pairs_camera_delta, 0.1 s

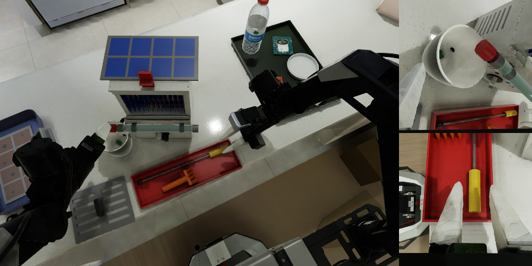R 71 32 700, -73 51 46, -37 -86 35, 26. L -251 20 608, 8 -53 85, 64 -62 -45, 98. Camera 717, 0 -38 -93

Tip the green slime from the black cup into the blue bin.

R: rotation rx=-0.1 ry=+0.0 rz=-0.1 grip=+1 | L: position x=-1 y=+8 z=+10 rotation rx=+2.9 ry=-2.4 rz=+9.1 grip=+1
